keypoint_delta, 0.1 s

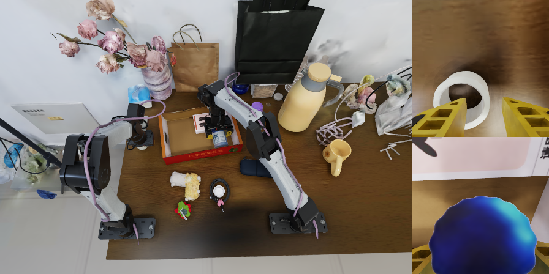R 35 870 497, 4 98 -22, 98 -1 17, 58. L -284 886 478, -2 96 27, 100 0 8, 33. Camera 919, -2 87 49, 100 2 0

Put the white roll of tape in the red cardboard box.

R501511499507498493498498492 L499507501496501500505501501
